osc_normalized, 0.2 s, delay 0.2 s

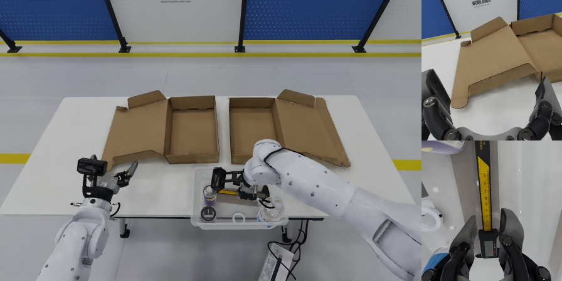R 454 -68 34, 7 21 -98, 99 -13 5, 32. L 499 332 173, 100 -6 -6, -7 -99 -15, 120. Camera 146 17 766, 58 2 -81, 1 -100 -2

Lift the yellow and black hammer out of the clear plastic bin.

[-0.002, -0.001, -0.003, 0.000, 0.000, 0.000, 0.46, 0.000, 0.000, 0.000, 0.000, 0.000, 0.000, -1.00]
